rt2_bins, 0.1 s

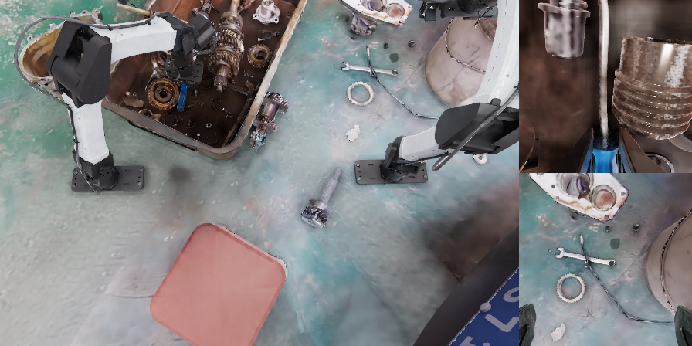R 279 -444 307, 46 1 -89, 1 -100 -1, 98. L 295 190 18, 7 17 -98, -16 -97 -18, 19. Camera -240 -30 894, 27 0 -96, -2 -100 -1

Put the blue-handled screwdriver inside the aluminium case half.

0 128 128 128 128 128 128 0 126 127 136 128 128 128 227
